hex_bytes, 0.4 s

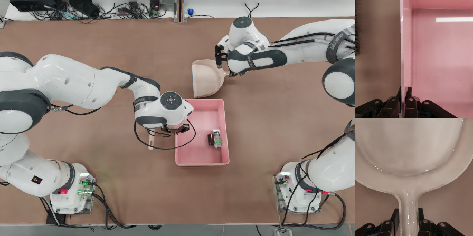R 282 970 633, 11 99 0, -2 0 100, 29. L -14 974 298, 3 100 -1, 100 -3 2, 4. Camera 1044, -1 93 36, 100 1 0

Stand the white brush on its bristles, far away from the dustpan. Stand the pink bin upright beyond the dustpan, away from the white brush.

8028007FB8008008006297FD8078037F88048042D4
